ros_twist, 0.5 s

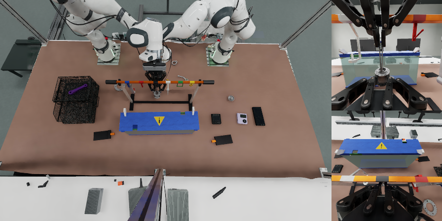R 446 -35 285, 53 1 -85, 1 -100 0, 13. L 465 -35 181, 100 1 -8, 1 -100 -3, 29. Camera 868 27 1050, -31 0 -95, -1 100 0

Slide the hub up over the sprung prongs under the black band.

right_twist: {linear: {x: 0.000, y: 0.000, z: -0.001}, angular: {x: 0.00, y: 0.00, z: 0.00}}
right_gripper: {position: 0.000}
left_twist: {linear: {x: 0.005, y: 0.001, z: -0.026}, angular: {x: 0.00, y: 0.00, z: 0.00}}
left_gripper: {position: 0.000}
